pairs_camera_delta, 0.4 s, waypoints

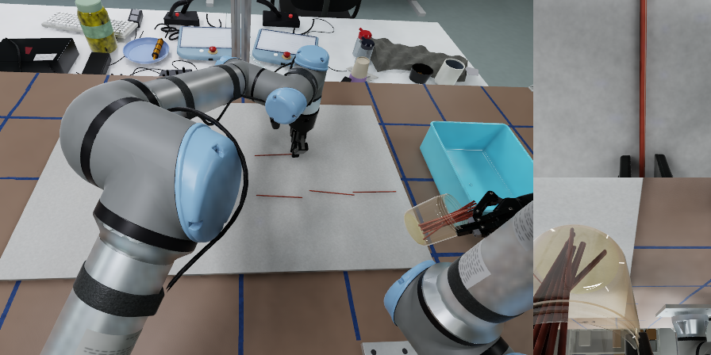R 398 107 641, -90 31 31, 6 79 -61, 4. L 85 -78 945, -7 61 79, -11 -79 60, 18. Camera 711, 7 -61 -79

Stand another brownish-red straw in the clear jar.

R: position x=+0 y=+0 z=+0 rotation rx=+0.0 ry=+0.1 rz=+0.1 grip=-4 | L: position x=-1 y=+0 z=+0 grip=-18
